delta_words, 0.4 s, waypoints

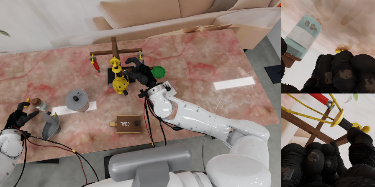R -66 637 415, -95 -25 16, -16 -3 -99, 35, tips 7 -122 201, 6 -171 200, 8 -122 130, 21 -121 123, 31 -118 111. L -591 867 283, 57 44 69, -80 13 58, 67, tips -30 102 193, -25 188 197, -1 122 125, 9 123 120, 18 125 100. Camera 914, 0 91 41, 100 0 0

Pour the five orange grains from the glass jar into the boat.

R right 0 open 2t500500500i500500500l500500500 L down 2 away 1 tipaway 0 open 2t500500500i500500500r500500500l500500500
